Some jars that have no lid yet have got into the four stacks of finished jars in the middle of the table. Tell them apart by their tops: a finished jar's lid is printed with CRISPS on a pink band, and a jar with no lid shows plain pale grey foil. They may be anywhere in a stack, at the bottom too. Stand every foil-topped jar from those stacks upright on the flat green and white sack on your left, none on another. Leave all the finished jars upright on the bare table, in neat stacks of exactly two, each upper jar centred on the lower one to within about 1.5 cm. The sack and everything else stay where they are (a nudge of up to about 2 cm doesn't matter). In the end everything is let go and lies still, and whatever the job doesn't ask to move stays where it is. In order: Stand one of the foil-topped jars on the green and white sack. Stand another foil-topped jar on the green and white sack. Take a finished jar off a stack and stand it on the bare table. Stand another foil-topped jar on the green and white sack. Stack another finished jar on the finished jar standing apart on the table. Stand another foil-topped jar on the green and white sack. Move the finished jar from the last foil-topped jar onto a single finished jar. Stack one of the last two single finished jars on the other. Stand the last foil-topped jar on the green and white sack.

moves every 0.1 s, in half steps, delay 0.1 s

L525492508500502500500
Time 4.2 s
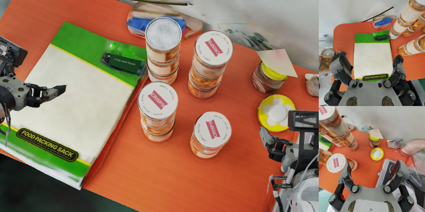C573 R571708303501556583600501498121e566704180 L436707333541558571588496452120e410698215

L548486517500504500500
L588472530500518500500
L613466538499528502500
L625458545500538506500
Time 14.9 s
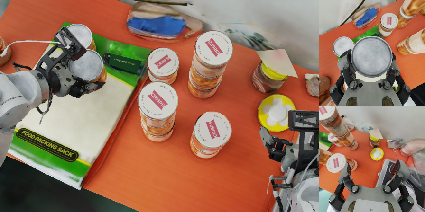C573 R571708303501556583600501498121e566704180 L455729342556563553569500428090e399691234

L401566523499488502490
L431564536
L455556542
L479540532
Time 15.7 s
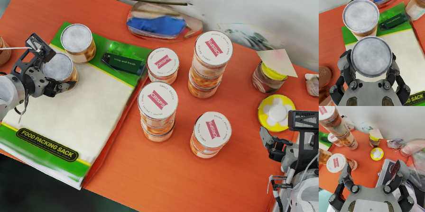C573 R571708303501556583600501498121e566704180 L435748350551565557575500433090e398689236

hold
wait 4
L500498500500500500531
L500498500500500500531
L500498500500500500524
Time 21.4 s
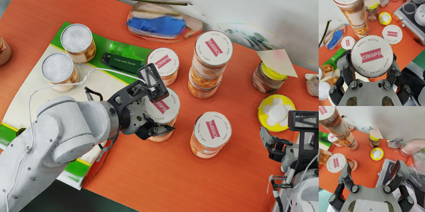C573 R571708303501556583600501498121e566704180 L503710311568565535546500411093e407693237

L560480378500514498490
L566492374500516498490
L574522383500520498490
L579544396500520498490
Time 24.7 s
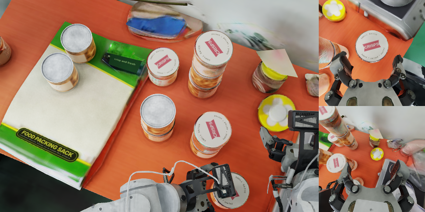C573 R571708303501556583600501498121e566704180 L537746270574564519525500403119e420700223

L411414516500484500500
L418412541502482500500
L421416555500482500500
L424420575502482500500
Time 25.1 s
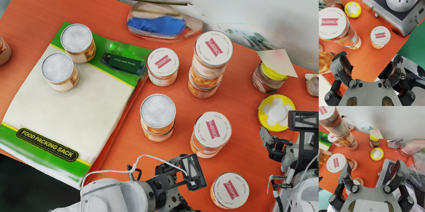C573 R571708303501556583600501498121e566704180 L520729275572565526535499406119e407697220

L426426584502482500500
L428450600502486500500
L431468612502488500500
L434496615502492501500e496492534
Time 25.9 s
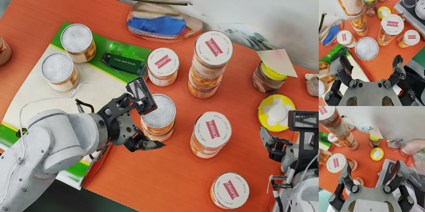C573 R571708303501556583600501498121e566704180 L497717310569564535546499411119e401693230

L491504513
hold
hold
L508526508
L520552514
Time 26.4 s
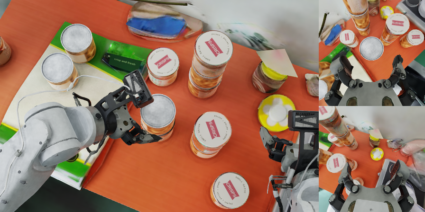C573 R571708303501556583600501498121e566704180 L495719313568564536546500411119e402693232

L527564510
L529562509
L522546507
L517534504
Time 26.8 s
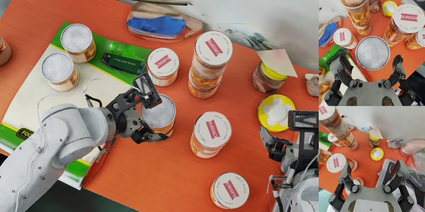C573 R571708303501556583600501498121e566704180 L500730316568564536546500411119e406694233

L509516504500500500460
L504506499500500500460
L504500499500500500463
L502500500500500500482
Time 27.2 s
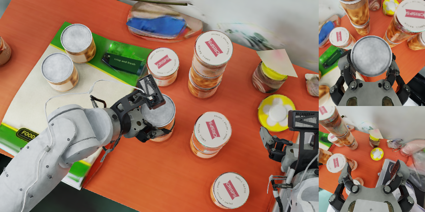C573 R571708303501556583600501498121e566704180 L501733316568564536546500411089e407695233

L501500498500500500482
L501500498500500500482
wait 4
L485488498
L467476498
L424470500500494500490
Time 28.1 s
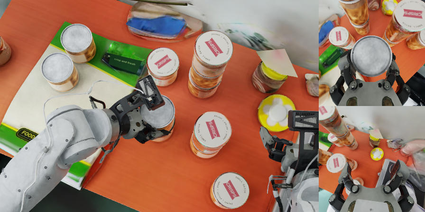C573 R571708303501556583600501498121e566704180 L500732315568564535546499411089e405694232

L394472498500488500490
L373478497500484502490
L369480496502480501490
L367490496502476501490
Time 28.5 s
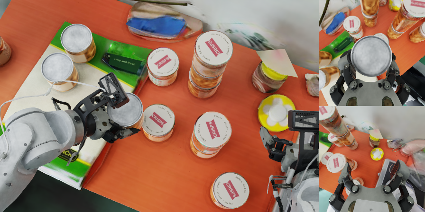C573 R571708303501556583600501498121e566704180 L479726315565564541554499416089e393689224

L367498494500474500490
L366514499498474500490
L369528502499474502490e479476431
L374544515499474502490e494490452
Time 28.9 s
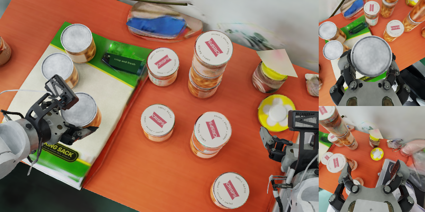C573 R571708303501556583600501498121e566704180 L453727315557564552568500426089e383682212

L380554530500474500490
L402558545500480500490
L422560552498486500490
L449552552500492500490
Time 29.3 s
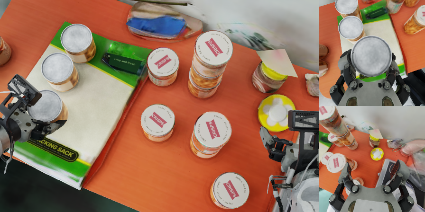C573 R571708303501556583600501498121e566704180 L432738321548564560578500437089e382682208

L464546544
L480536528
L488528517
L498512509
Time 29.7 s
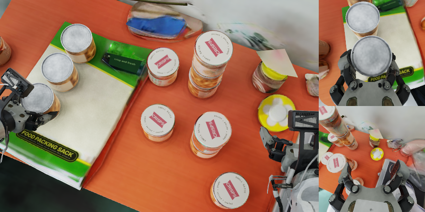C573 R571708303501556583600501498121e566704180 L425746328546564561579500439088e384684214

L500502506
hold
hold
hold
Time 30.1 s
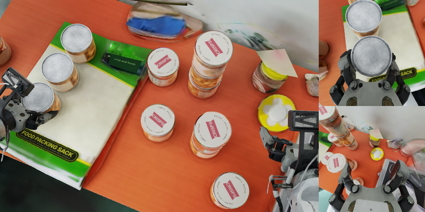C573 R571708303501556583600501498121e567704180 L425747329546564561580500439088e385684215

hold
R518488491489500499500 L500500500500500500532
R536474481477500498500 L502500500500500500532
R533468492487502497500 L500478498500500500525
R513480503 L497458495500500500507
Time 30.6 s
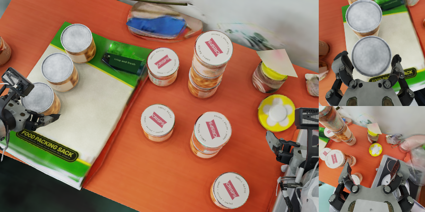C573 R574707301502564577600500498121e570704184 L425747329547564561579500439115e384684215

Re523492494 L496420499
Re527490493 L498394500
L522382521
L543388533502504501500
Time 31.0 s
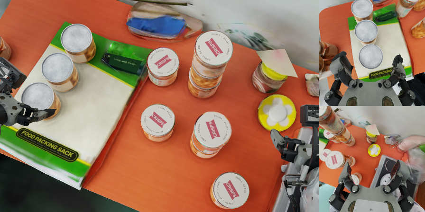C573 R575705301502564576600500497121e574703185 L426731329547565560580499440119e381681214

L581402542504510499500
Re519492495 L601418543502514501500
Re523490494 L621438532502516500500
L630446527504518499500e550524578
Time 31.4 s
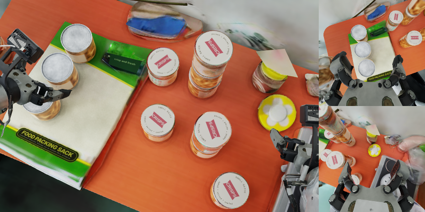C573 R575705301502564577600500497121e575702185 L442713336550565557576500435119e383681226

L636460517502520500500
L636462516501520498500
Re517492496 L635470512500518500500
Re521490495 L636474509500518500500
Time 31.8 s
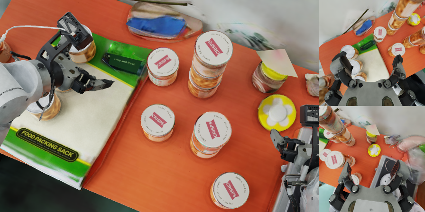C573 R575705301502564577600500497121e577701184 L468706339557564551566500425119e394685241

L640476508500518498500
L636480509500516500500
L635480512500512500500
L635480512500510500500
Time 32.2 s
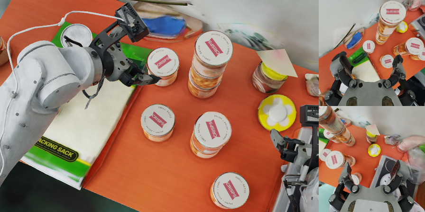C573 R575705301502564576600500497121e580700184 L496702341563564543557500418119e411686254

Re519490495 L630482509e599492541
Re524488496 L624482508e599488533
L596486503
L566490502
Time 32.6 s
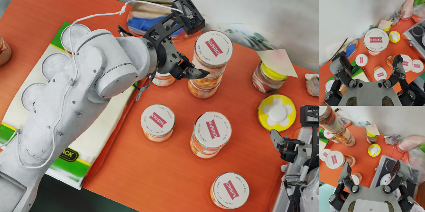C573 R575705301502564576600500497121e582699183 L521698343564564541554500416119e428684262

L530498503
L511500501
hold
hold
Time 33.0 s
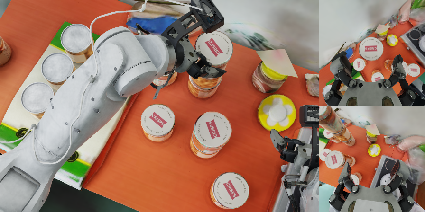C573 R575705301502564576600500497121e583699183 L527697343565564541554500416119e434682264

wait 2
L503512503
L506522507
L513542511
L520558514
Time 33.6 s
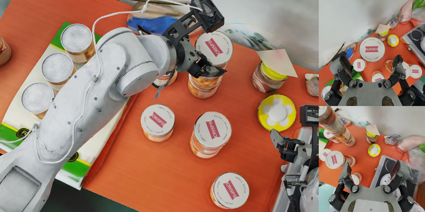C573 R575705301502564576600500497121e583699183 L528700344564564542554500416119e435682264

L521560511
L519550510
L514536507
L509526504
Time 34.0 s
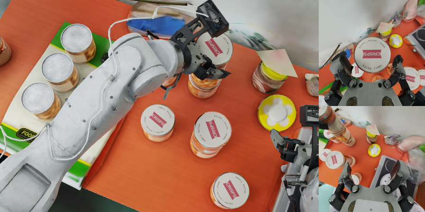C573 R575705301502564576600500497121e583699183 L532710347564564542554500416119e438682264

L504514501500500500460
L502504500500500500460
L502502500500500500463
L501502498500500500478
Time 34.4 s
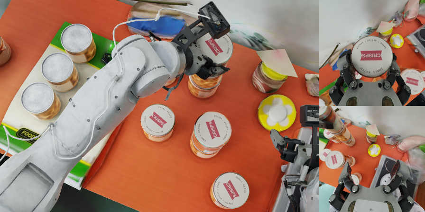C573 R575705301502564576600500497121e583699183 L533713348564564542555500416093e439682264

L500502498500500500478
L500502498500500500478
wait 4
R522484490 L502490483
R542468479 L506480466
R535478485 L514470431
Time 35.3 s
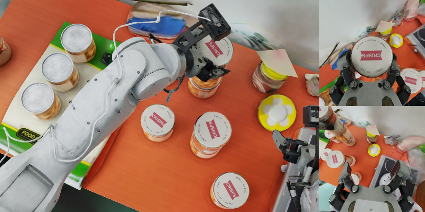C573 R577703300501564577600501498121e584698183 L533712345564565542555500416092e438683262

R515494494e522486488 L517468403
R501504498e522486490 L522472381500506498490
R501504498 L523474377501508498490
R500504498 L522476375502512500490
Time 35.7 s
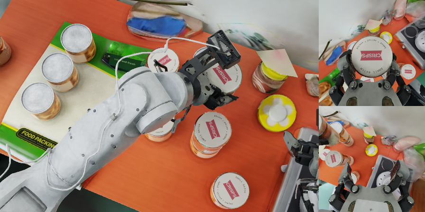C573 R581701299502564577600500497121e588696181 L536707326564565541554500416092e435689255

R500504498 L523480370500518500490
R500504498e517488494 L524486372500524498490
R500504498e521486493 L524494372500528498490
R501504498 L523516377500528500490
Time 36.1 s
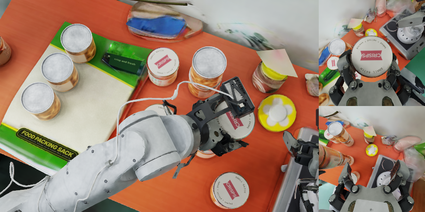C573 R581701299502564577600500497121e589695181 L541704300570564532542499409092e432694247

L523534379502530500490
L518564399500528500490
L513584419500524500490e477516458
Re515488494 L504592450499516502490e481512466
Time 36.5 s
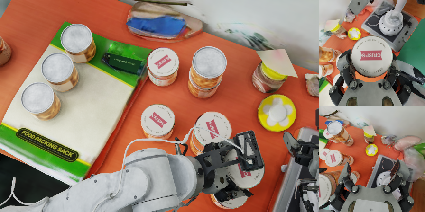C573 R581701299502564577600500497121e591694181 L545712278575563518523500403092e428697241

Re517486496 L502590467497514503490
L499572488500508502490
L499558494500504502490
L499538496
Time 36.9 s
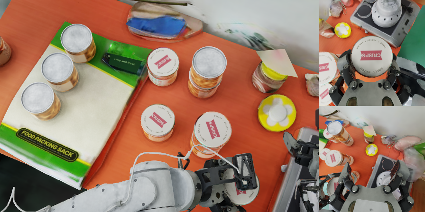C573 R581701299502564577600500497121e593692180 L546728272576564511515500401092e425698237

L498526499
L498512500
Re510492498 L500504500
Re510492498
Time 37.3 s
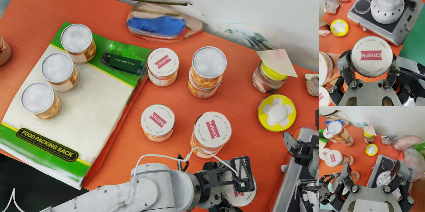C573 R581701299502564577600500497121e593692180 L546732272576564511514500401092e425698236

hold
hold
hold
L500500500500502500528
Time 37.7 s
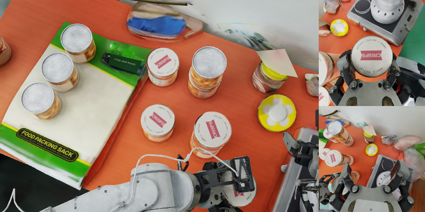C573 R581701298502564577600500497121e594691180 L546732272576564511514500401092e425698236

L500500500500502500528
L499500502500500500523
L499500502500500500506
hold
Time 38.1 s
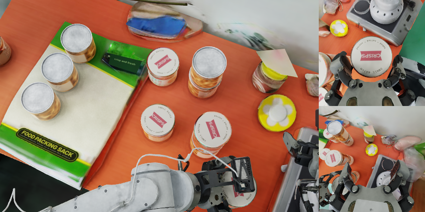C573 R581701298502564577600500497121e594691180 L546732271576564510513500401118e425698236

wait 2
L483476498
L468450494
L457424500500494498500
L449412509500490498500
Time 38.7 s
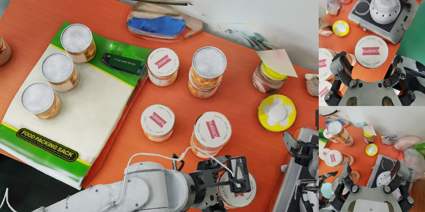C573 R581701298502564577600500497121e594691180 L542725271576565510514499401119e422698236

L451422549501486498500
L455440585502482500500
L461466623502476501500
L468480638502474500500
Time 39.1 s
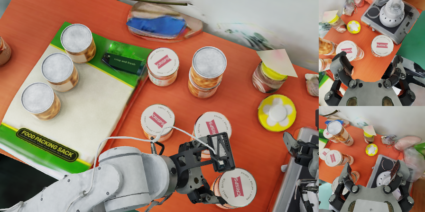C573 R581701298502564577600500497121e594691180 L532712282574564518524499403119e418696239

L476500644500470500500e530494528
L484506644500470500500e540494529
L490514641500474500500
L490518643500474500500
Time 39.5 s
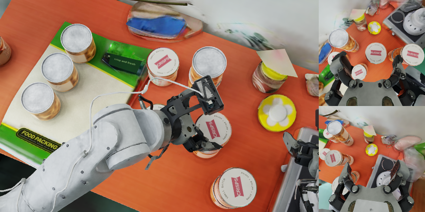C573 R581701298502564577600500497121e594691180 L528712311569564532542500409119e423694246

L493522636500480500500
L495522629500484500500
L494520598500492500500
L497516569
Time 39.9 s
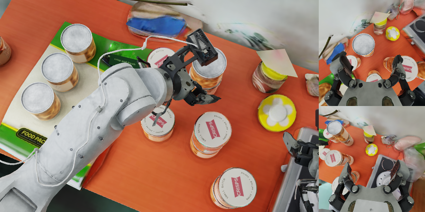C573 R581701298502564577600500497121e594691180 L527717337565564541553500415119e431689255

L499510535
L501502512
hold
hold
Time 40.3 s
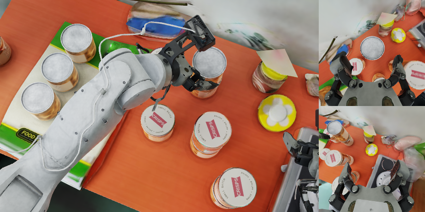C573 R581701298502564577600500497121e594691180 L526718343565564542554500416119e433687259

hold
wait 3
L510526506
L522552513
L524566513
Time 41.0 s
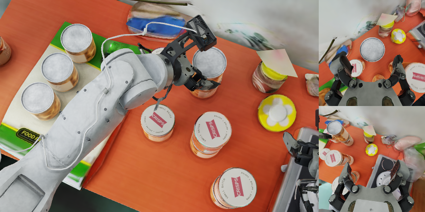C573 R581701298502564577600500497121e594691180 L528721345565563542554500416119e435686259

L524562513
L517548510
L512536507
L505518505499500502460
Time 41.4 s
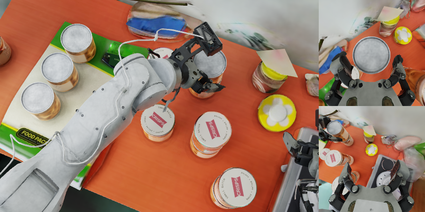C573 R581701298502564577600500497121e594691180 L532732347565564541554499416119e440685260

L502506500499500502460
L500500500500500500462
L500500500502500500481
L500500500500500500481
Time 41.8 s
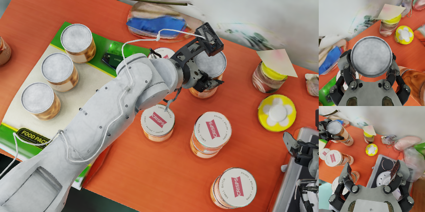C573 R581701298502564577600500497121e594691180 L533733347565564541554499416090e441684261

L500500500500500500481
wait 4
L483486490
L466474480500498500490
L428466460500494500490
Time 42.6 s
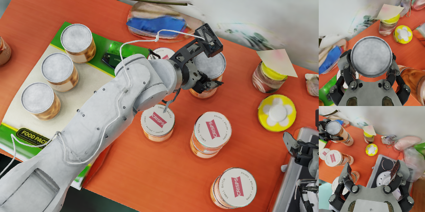C573 R581701298502564577600500497121e594691180 L531732346565564541554499416090e438685259

L403462442502490500490
L387466434502488500490
L385468428500486498490
L381472429500484500490
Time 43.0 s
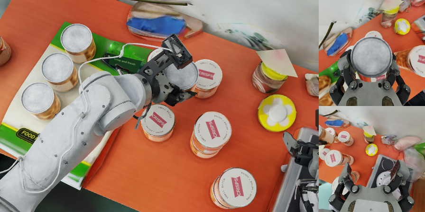C573 R581701298502564577600500497121e594691180 L511724335561564546560500420090e420692247

L382476431500484500490
L378492434500482500490
L373506437500480500490e417490389
L372520435500480500490e423480381
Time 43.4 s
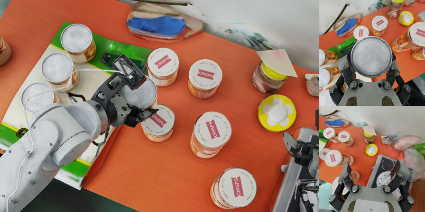C573 R581701298502564577600500497121e594691180 L487721322555564553570500428090e402693229

L373528437500478500490
L371534437499478502490
L370534435497480503490
L370534440497482503490
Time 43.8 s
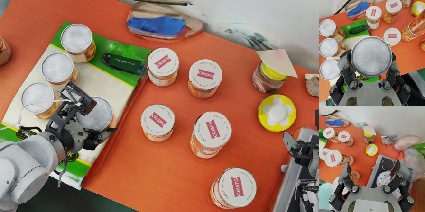C573 R581701298502564577600500497121e594691180 L462725311547563562579500439090e388686207

L367536445499482502490
L366542457499482502490
L366548466497484503490
L374554492497488503490
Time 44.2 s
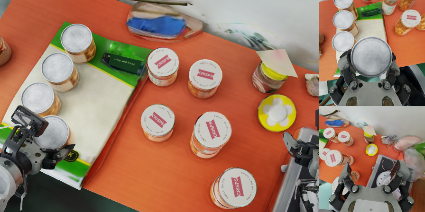C573 R581701298502564577600500497121e594691180 L437732302540563567586500449090e381674190

L386558514497490503490
L418552533499494502490e503518520
L442546541e506526533
L469536532
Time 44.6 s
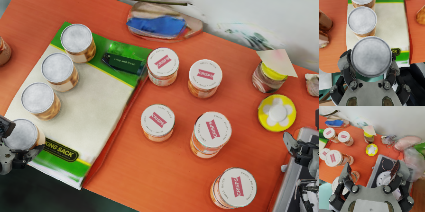C573 R581701298502564577600500497121e594691180 L417743305535565568589500454090e380673189

L484532518
L496516509
L499504504
hold
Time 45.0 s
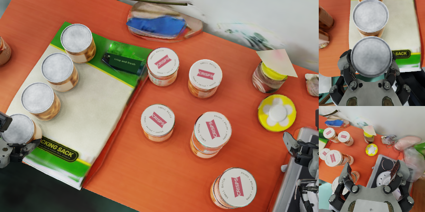C573 R581701298502564577600500497121e594691180 L414747308535564568589500454090e381676193

hold
L500500500500500500531
L500500500500500500531
L500500500500500500524
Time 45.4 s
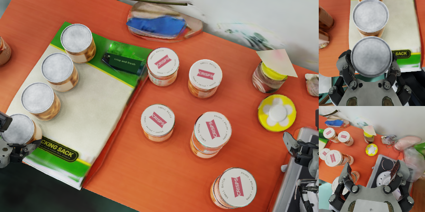C573 R581701298502564577600500497121e594691180 L414747308535564568589500454104e381676193

L500500500500500500506
hold
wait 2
L499480494
L497462488
